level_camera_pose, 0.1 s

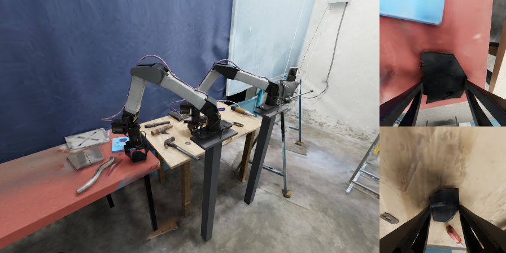R 41 631 1016, 2 100 -1, 65 -1 76, 50. L -278 609 738, 1 100 -1, 92 -1 38, 73. Camera 646, 0 50 87, 100 0 0
R510658504502600499565499576050 L431652435501600499592499538073

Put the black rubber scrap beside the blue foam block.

R510658504502600499565499576013 L431652435501600499592499538037
